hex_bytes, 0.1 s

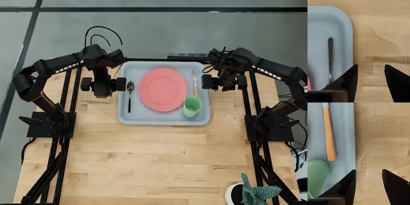R 300 906 462, -1 100 0, 100 1 -2, 29. L -205 905 439, 1 98 -21, -100 1 1, 30. Camera 1043, 0 92 40, 100 0 0

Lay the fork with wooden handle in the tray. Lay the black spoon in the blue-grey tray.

done
